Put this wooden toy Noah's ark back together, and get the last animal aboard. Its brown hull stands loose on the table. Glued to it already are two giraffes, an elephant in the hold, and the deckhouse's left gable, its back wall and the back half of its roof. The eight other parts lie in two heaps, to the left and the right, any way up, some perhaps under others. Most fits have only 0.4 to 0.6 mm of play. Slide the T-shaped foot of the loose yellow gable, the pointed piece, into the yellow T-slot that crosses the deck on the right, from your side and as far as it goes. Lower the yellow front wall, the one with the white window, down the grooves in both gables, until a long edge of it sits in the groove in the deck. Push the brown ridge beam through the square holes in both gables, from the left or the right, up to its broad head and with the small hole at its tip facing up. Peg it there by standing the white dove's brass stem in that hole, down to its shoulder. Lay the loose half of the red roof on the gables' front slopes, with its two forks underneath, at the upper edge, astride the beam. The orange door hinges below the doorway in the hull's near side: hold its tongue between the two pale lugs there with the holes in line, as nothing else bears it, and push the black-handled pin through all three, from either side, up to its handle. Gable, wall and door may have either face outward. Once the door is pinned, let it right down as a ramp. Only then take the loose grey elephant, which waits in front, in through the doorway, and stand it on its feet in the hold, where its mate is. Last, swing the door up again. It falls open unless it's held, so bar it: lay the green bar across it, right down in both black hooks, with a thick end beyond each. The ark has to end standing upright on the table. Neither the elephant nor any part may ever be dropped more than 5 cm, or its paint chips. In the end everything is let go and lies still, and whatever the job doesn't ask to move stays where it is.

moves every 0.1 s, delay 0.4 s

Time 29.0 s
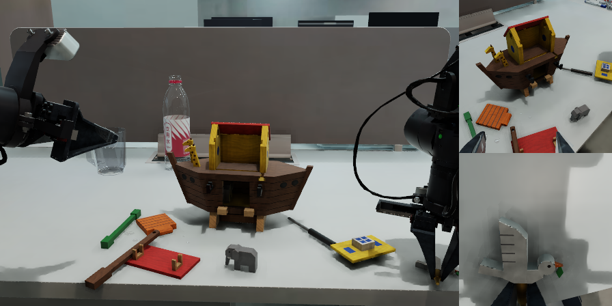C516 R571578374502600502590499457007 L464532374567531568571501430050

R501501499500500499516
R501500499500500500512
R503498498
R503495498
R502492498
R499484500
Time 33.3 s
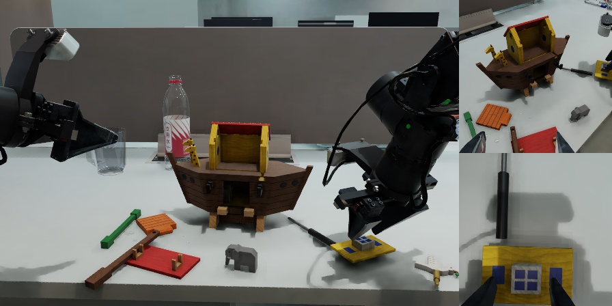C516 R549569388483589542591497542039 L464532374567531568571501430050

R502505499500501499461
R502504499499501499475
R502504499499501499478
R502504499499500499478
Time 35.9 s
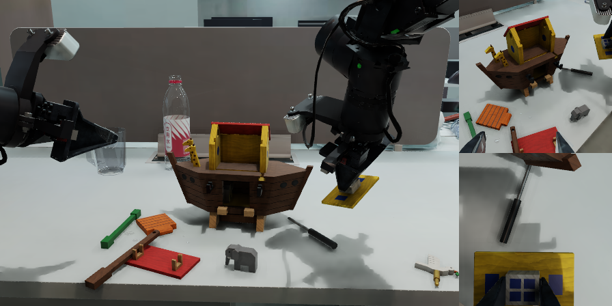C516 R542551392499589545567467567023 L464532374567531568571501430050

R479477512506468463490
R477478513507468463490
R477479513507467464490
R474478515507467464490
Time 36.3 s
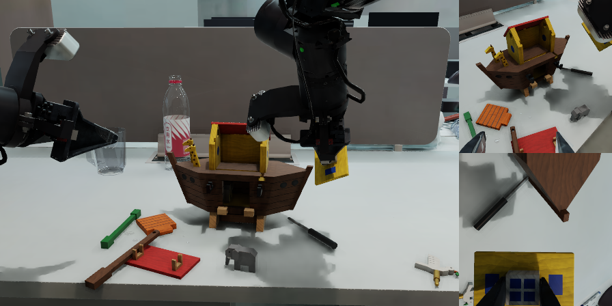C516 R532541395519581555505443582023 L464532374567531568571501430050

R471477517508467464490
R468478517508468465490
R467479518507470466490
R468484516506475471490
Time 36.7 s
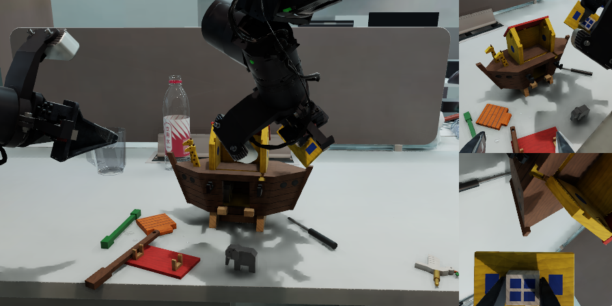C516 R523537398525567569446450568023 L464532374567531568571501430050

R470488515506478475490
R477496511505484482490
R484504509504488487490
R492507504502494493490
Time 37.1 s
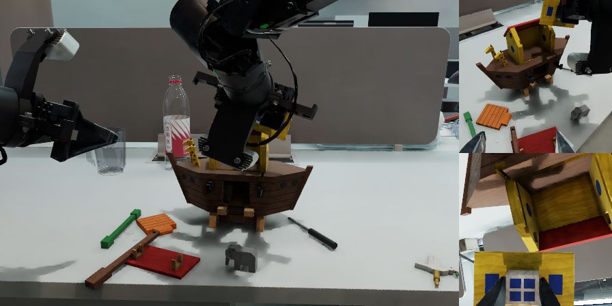C516 R513533403520554582412474539023 L464532374567531568571501430050

R496506502502498497490
hold
R500498500
R500494500
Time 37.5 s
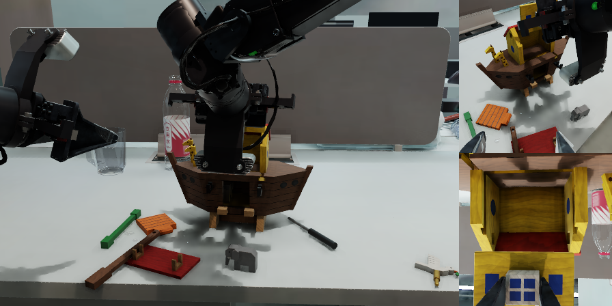C516 R504534408513547587401497516023 L464532374567531568571501430050

R501494500
R501494500
R501495500
R501495500
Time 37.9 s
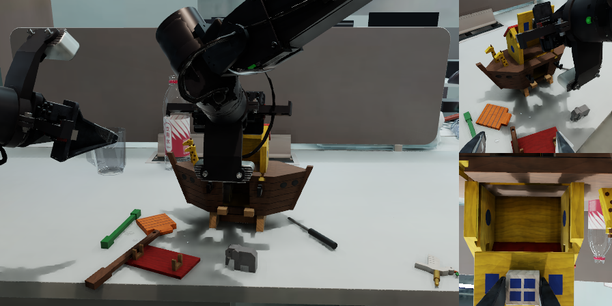C516 R503536409512547588401499514023 L464532374567531568571501430050

R500495500
R500496500
R500497500
hold
hold
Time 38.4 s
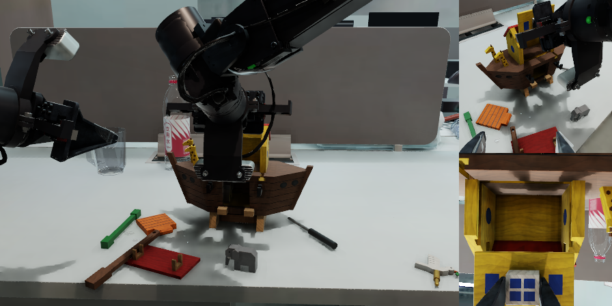C516 R504536409512546588401499514023 L464532374567531568571501430050

hold
hold
R501502500
R501504501
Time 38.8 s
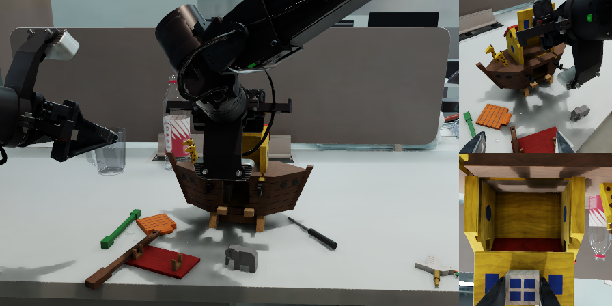C516 R504535409512546588401499514023 L464532374567531568571501430050

R501505501
R501507500
R500507500
R500506500
R500506500
R501506500
R500506500
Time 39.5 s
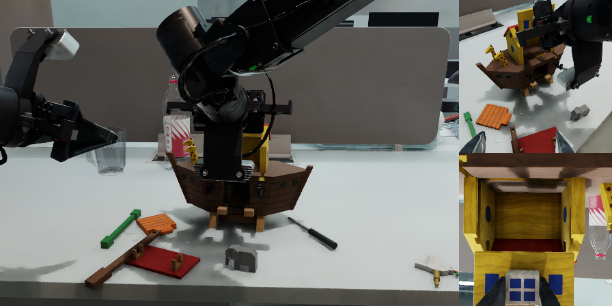C516 R504536409512545588401498515023 L464532374567531568571501430050

R500505500
R500505500
R500505500
R500503500
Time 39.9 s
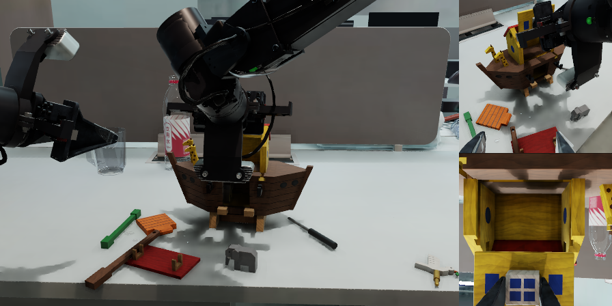C516 R504536409512545589401498515023 L464532374567531568571501430050

hold
hold
hold
R500503500
R500505500
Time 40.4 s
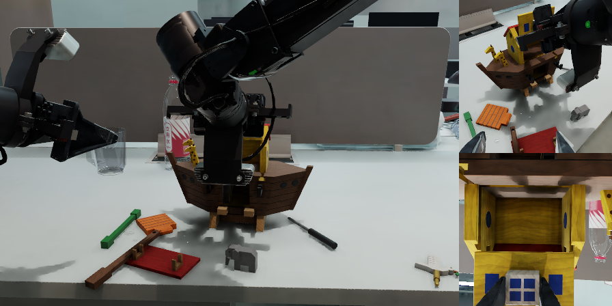C516 R504537409512545588401499515023 L464532374567531568571501430050

R500504500
hold
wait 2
R500500501
R500499502
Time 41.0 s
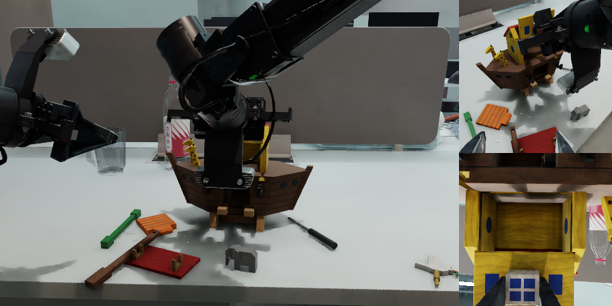C516 R504538409513545588401499515023 L464532374567531568571501430050

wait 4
R498500501
R498500501
hold
hold
hold
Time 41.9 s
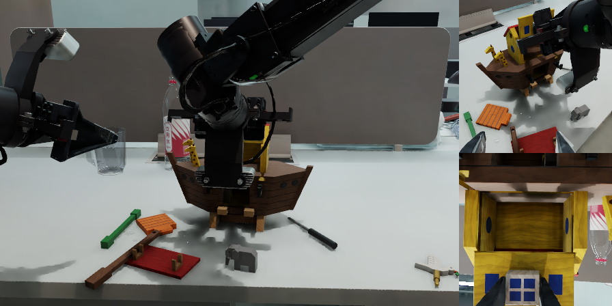C516 R504538409513545588401499515023 L464532374567531568571501430050

hold
R500502500
R501504500
R501503500
R500503499
R500503499
R501503499
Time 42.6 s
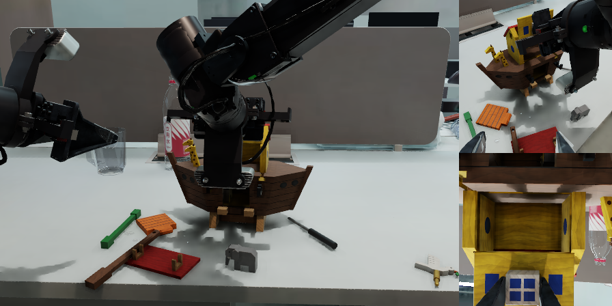C516 R504539409512545588401499514023 L464532374567531568571501430050

R501503499
R500503499
hold
hold
hold
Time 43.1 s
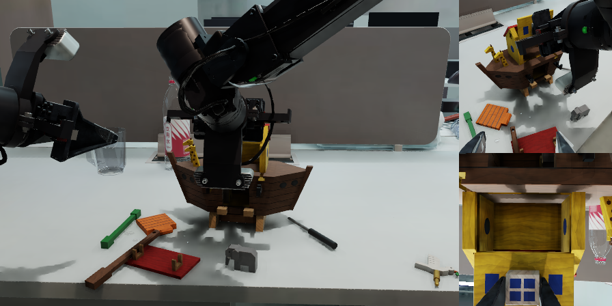C516 R504539409512545588401498515023 L464532374567531568571501430050

R501504500
R500507500499501500490
R500512500
R499516500
R499516500
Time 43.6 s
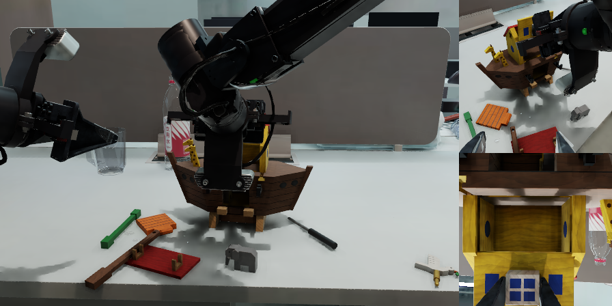C516 R504539409512545588401498514023 L464532374567531568571501430050

R499513500
R499509501
R499508501
R499508500
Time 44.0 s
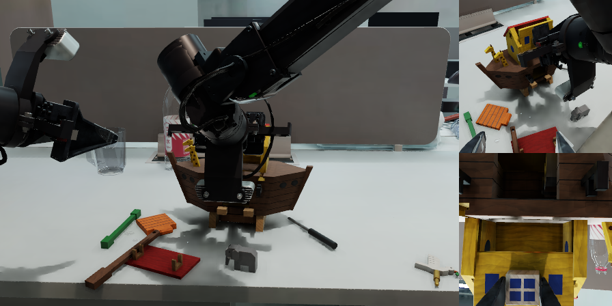C516 R504545409513546588401500515023 L464532374567531568571501430050

R500508500
R500507500
R500505500
R500505500
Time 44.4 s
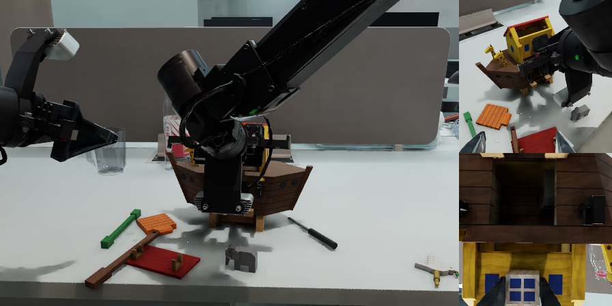C516 R504549409513546588401499515023 L464532374567531568571501430050

R500503500
hold
hold
hold
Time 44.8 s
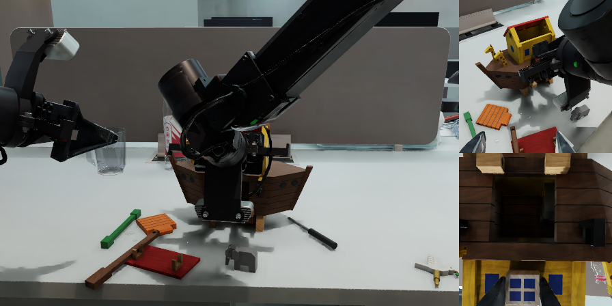C516 R504551409513546588401499515023 L464532374567531568571501430050

R500501500500500500516 L501508502494499502495
R500501500500500500516 L501516504488498503495
R500499496500500500513 L500525506479496507492
R499494491 L500530506472494509494
R499490484500501502500 L500534505465493514492
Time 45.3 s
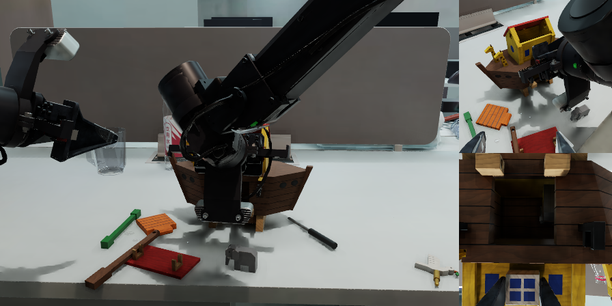C516 R504551409513546588401499515024 L464533374567532568571501430049

R500486480499502504500 L499536504461492518494
R507486477497506513505 L497537502461493522492
R514487476494509521505 L496537500462494525494
R519488475490512532506 L495535498464495527492
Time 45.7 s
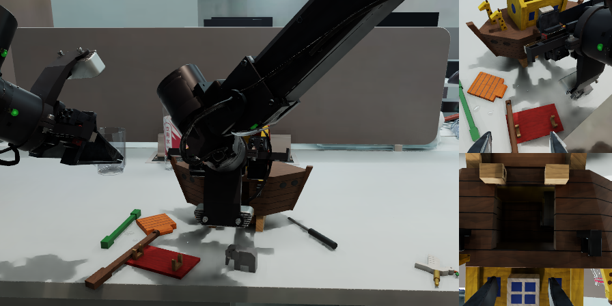C516 R503552407512547588401499515037 L464542377559557558575489435040

R521489474488515540500 L494534496466496528494
R523491476487517544500 L493531495471498526500
R522493478486517545500 L493527495476499523500
R519493479486517546505 L494522494483500517500
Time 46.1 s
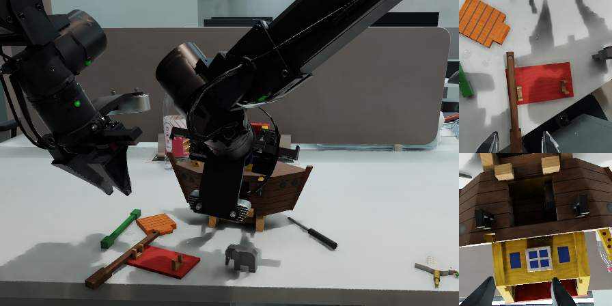C516 R505547399509553585405480523042 L465555379533591525584484447030

R517492480486517546505 L494519494488500513500
R516492481486516546500 L495513494493500507500
R516492481486516546500 L495510494497500504500
R514490482486516547500 L496504495
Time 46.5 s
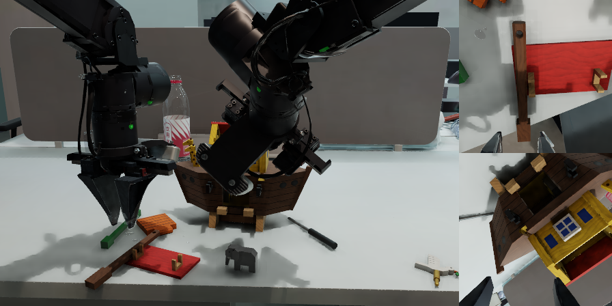C516 R513541391493565576436439546046 L464566380503600494588495452026

R513488483487516547500 L497502497
R514487483487516547500 L497500497
R514486482487516547500 L497500496
R515485481487515546500 L497499496
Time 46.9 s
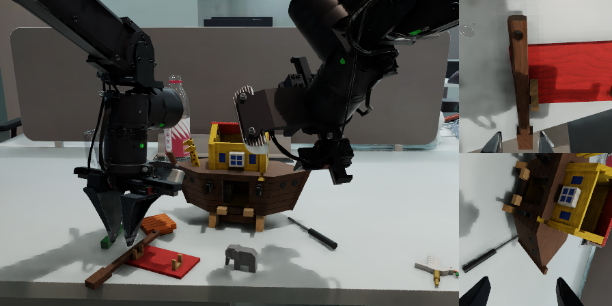C516 R521538384471566570490426566049 L463571379496599487588498452026

R516484482488514545500 L497499496
R514485483490512539500 L497499497
R513486484491510533500 L498500497
R511487486493507526500 L499500498
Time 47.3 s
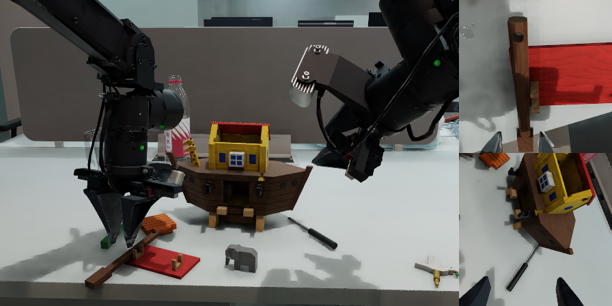C516 R530533377453553570545446571049 L463572379495599487588498452026

R510489488494505521500
R507492490496503514500
R504494492498501510500
R501497495498500505500
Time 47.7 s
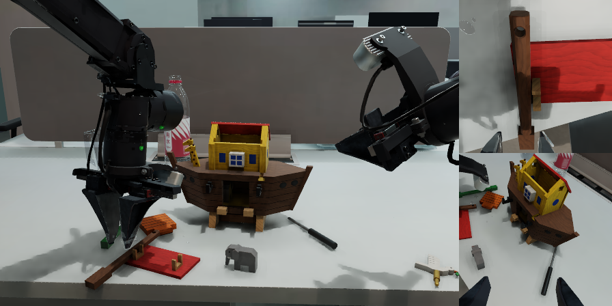C516 R538529372445537575575482564049 L463572378494599486588499452026

R498499497
R498498499
R498497499
R499497499
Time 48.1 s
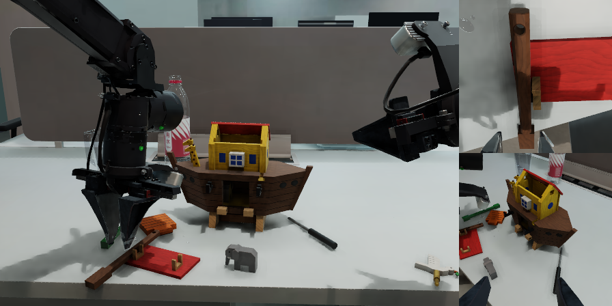C516 R542526369444530577580497560049 L463572378494599486588499452026

R499497499
R498497499
R499498500
hold
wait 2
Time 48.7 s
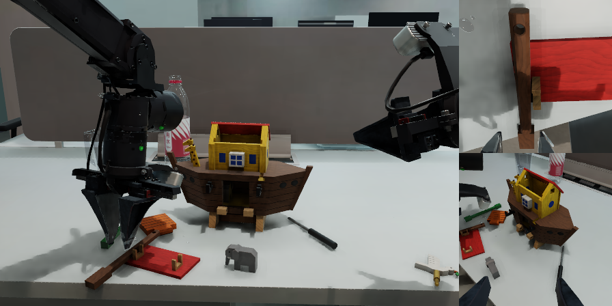C516 R542526368443530577580499560049 L463572378494599486588499452026

hold
L500505499
L500510499
L501509500
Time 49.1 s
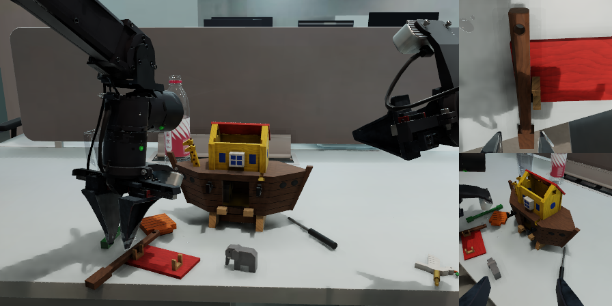C516 R542526368442530576580499560049 L463572378494599486588499452026

L501508502
L501509501
L501510501
L501509501
L501508501
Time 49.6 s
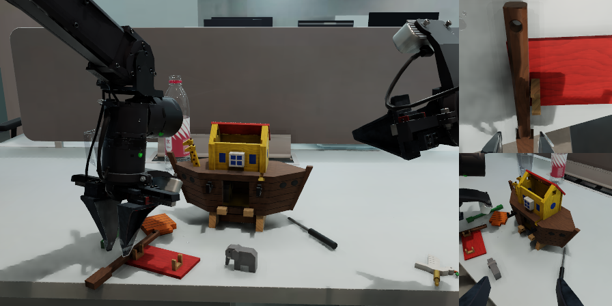C516 R542526368442530576580499561049 L462574377494599485588499452026

L500509501
L500506501500500501474
L501503502501500501474
L501502502501500500487
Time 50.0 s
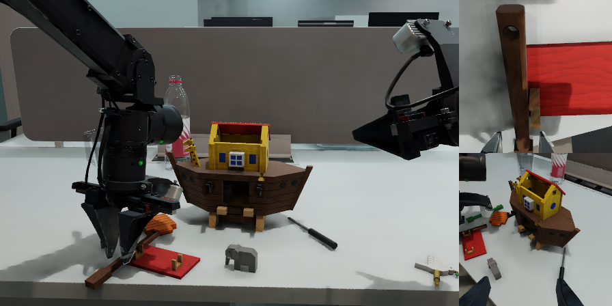C516 R542526368442530576580499561049 L462577377494599486588499452026

L501501502501500500492
L501501502500499499492
L501501502500499499492
L501501502
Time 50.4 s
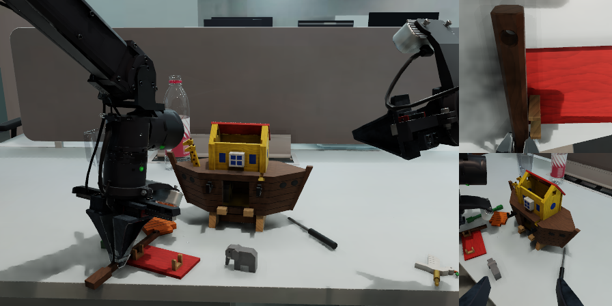C516 R542526368442530576580499561049 L462578377493599486588500452009

L501501501
hold
L501501501
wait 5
R491496501504497497500 L499495502
R483492502508495493500 L497490503
R475486503516491487494 L495481503501499499491
R470485505522488482494 L494473501500497498491
R467483505529483477492 L498466499502489491491
R466482505532481474495 L503463497504481485491
R465481504534480473494 L508462495505474479491
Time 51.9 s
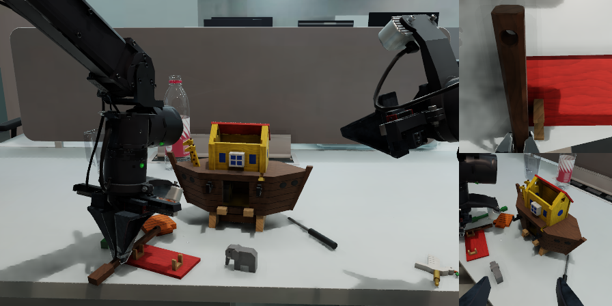C516 R538525368440529575577494564049 L463578378494599487588499453009

R466482504535479473500 L512463495507470475491
R466485504534480473494 L514465496508467473491
R465485503532480473495 L516466499508466472491
R468487503527483477500 L516467500508466471491
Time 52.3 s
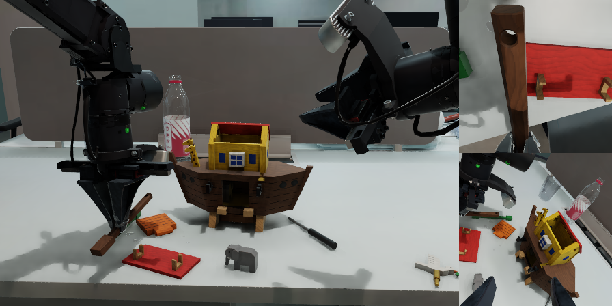C516 R522518369430524567549448570040 L463565380511599493594487469009

R471492504523486481500 L516468501508466471491
R476498504516491485500 L515467501509466471491
R479500505511494489500 L515466502509465471491
R486502506506497494500 L514465504509465471491
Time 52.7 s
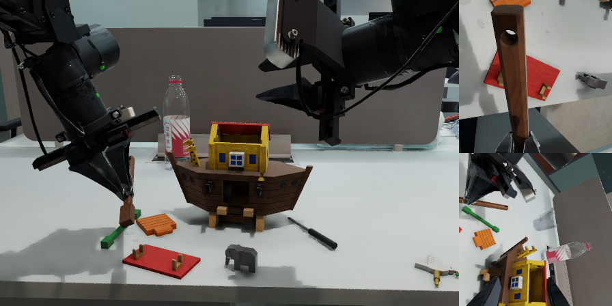C516 R508512370421524556508414550033 L469553379543589515590456506009

R491505505502499497500 L512464505509464471491
R496502503 L510463505509464471491
R498499502 L509462505509465471491
L506465505508469475491
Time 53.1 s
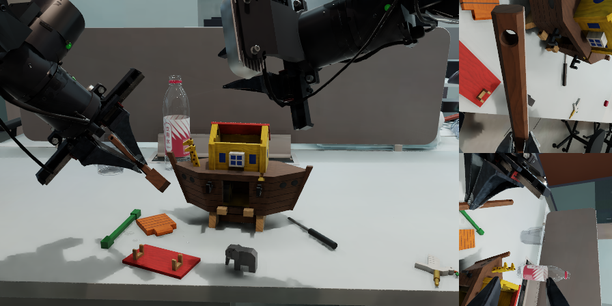C516 R498511372418528550488406532033 L476541379559567546559426533009

L504467504507473479491
L502472503505478484491
L501476503504483487492
L500480503504488491491
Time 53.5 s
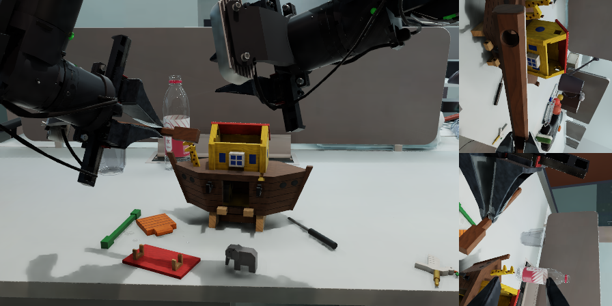C516 R496511373418529550486406531033 L482528380552541575514409540009

L499484502503491494491
L498490501502495497492
L498494501501497499491
L498496500
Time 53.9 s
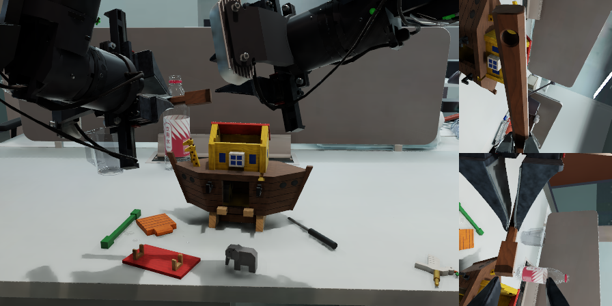C516 R496511373418529550486406531033 L484520380540529587489407536009

L497496500
L497497500
L497497500
L498498500
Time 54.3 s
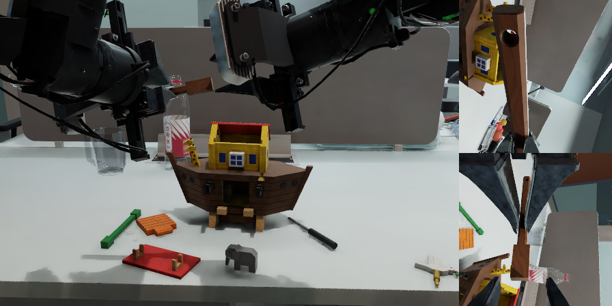C516 R496511373419529550486406531033 L484517381536525590483407533009

hold
hold
hold
hold
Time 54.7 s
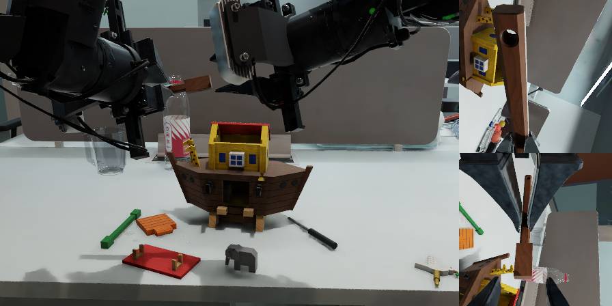C516 R496511373419529550486406531033 L484516381535525590482407532010

R495502503499501500500
R491504506
R490505507498501499500
R491504507
R493503505
R494504504
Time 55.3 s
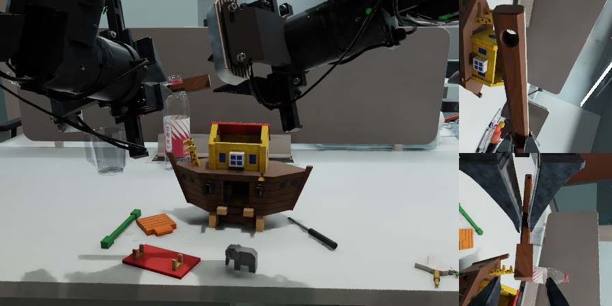C516 R495512374419529550486406531033 L484516381534525591482407532010

R494502504
R495501503
R496501502
R495501503
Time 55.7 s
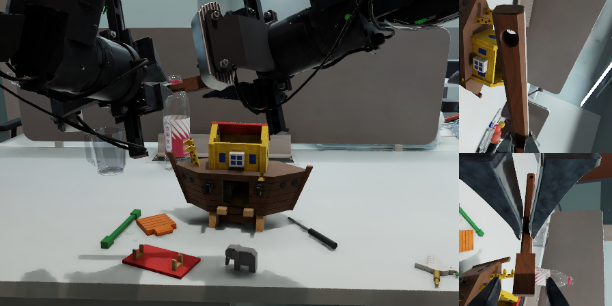C516 R492514376419531551484407532033 L484516381534525591482407532010

R497501502500500501467
R499500501500500501467
R499500500499500501482
R500501500499500500486
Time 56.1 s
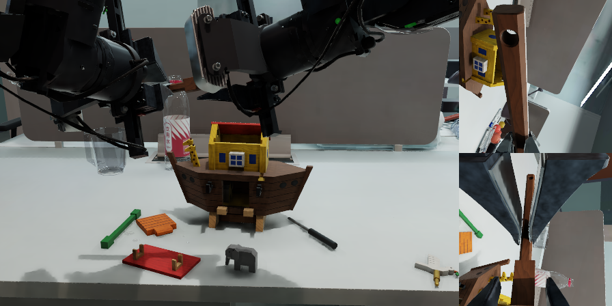C516 R490514377419531551484407532033 L484516381534525591482407532010

R500501500499500500486
R500501500499500500486
hold
hold
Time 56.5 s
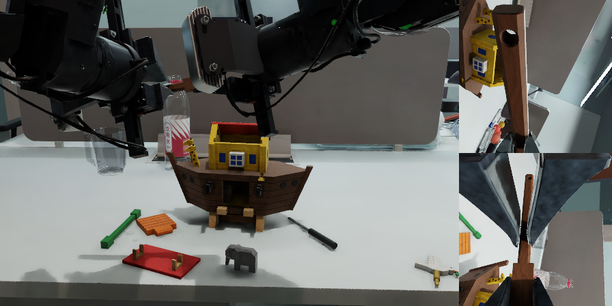C516 R490514377419530551485406532015 L483516381534525591482407532009

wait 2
L500500500500500500514
R500500500 L500500501500500500513
L499499496500500500510
L498498492
R505498498 L494498488501500502507
R510497495 L491500487501501504506
R518500498498500500490 L488504489506504513509
R523506503495500501490 L487507492510508520507
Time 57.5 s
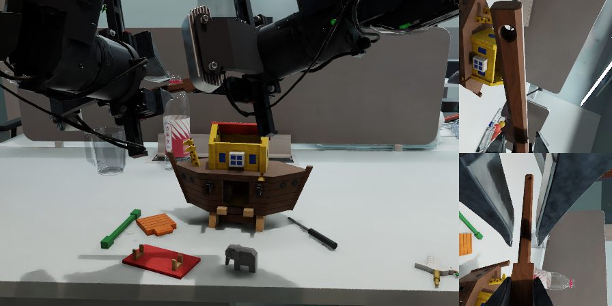C516 R490514378419531550485407533015 L484515380535524590482407532021

R532513511488502502490 L488509495515513528510
R537516515483502504490 L490508496519517533507
R543520519475503506490 L491508497521518536509
R545523520470504507490 L492507498522519537506
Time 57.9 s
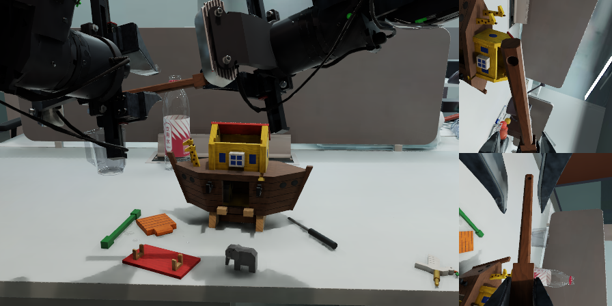C516 R494513377419531550486407535015 L480515375537523590492404527030

R544524521466504508490 L493508499522520538509
R543523520465504508490 L494508498522520538507
R543523519464504509490 L494510498521520538500
R544523519464504509490 L494512498521520538500
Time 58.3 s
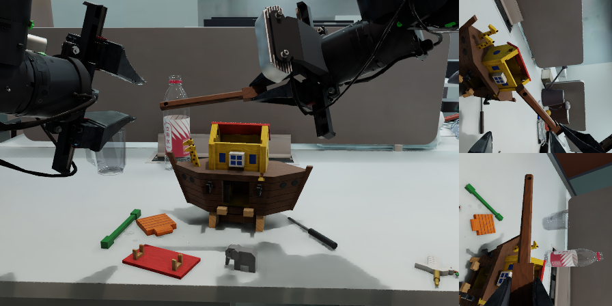C516 R508518384420536548493415552015 L476519374544519588528404507041

R543522518466503509490 L494513498520520537500
R542521516469503509490 L494512498520520536500
R535518513475502508490 L494511498517517532500
R529515511480501506490 L494508498516515527500
